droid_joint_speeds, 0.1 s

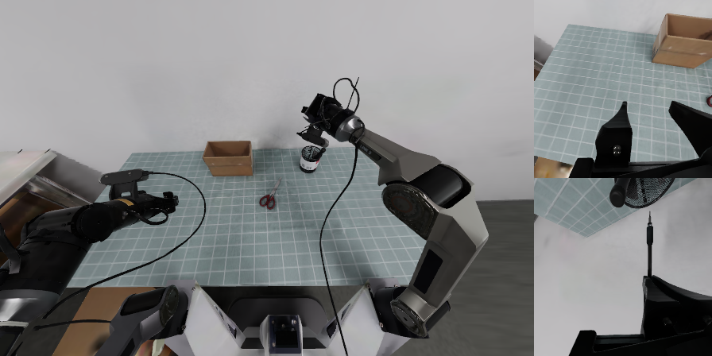R joints 28 117 -112 -52 58 -104, 539 -179 247, 76 -38 -53, 49 87 8, 5. L joints 13 48 -36 0 42 1, 234 341 176, 60 13 -79, 19 -98 -2, 69. Camera 19 30 564, 61 1 -79, 0 -100 -2

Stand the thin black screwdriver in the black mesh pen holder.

[0.00, 0.08, -0.03, -0.09, 0.02, -0.02, 1.00, 0.00, 0.00, 0.00, 0.00, 0.00, 0.00, 0.30]
